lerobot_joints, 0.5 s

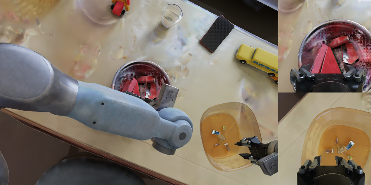R joints 38 7 -87 102 -10 17 -68, 354 -444 77, -1 0 -100, 80 60 -1, 39. L joints -27 -84 81 -93 -153 -4 -83, 454 -28 68, 37 22 -90, 1 -97 -24, 91. Camera 293 79 862, 21 -14 -97, 22 -96 19
{"right_j1.pos": 37.6, "right_j2.pos": 6.9, "right_j3.pos": -86.9, "right_j4.pos": 102.4, "right_j5.pos": -10.0, "right_j6.pos": 16.6, "right_j7.pos": -68.0, "right_grip.pos": 38, "left_j1.pos": -27.4, "left_j2.pos": -84.5, "left_j3.pos": 81.3, "left_j4.pos": -93.5, "left_j5.pos": -152.8, "left_j6.pos": -3.7, "left_j7.pos": -83.2, "left_grip.pos": 88}

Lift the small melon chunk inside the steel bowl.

{"right_j1.pos": 41.3, "right_j2.pos": 5.0, "right_j3.pos": -84.1, "right_j4.pos": 104.5, "right_j5.pos": -7.2, "right_j6.pos": 17.9, "right_j7.pos": -73.9, "right_grip.pos": 39, "left_j1.pos": -20.9, "left_j2.pos": -81.8, "left_j3.pos": 72.1, "left_j4.pos": -89.6, "left_j5.pos": -150.9, "left_j6.pos": -11.2, "left_j7.pos": -75.2, "left_grip.pos": 88}
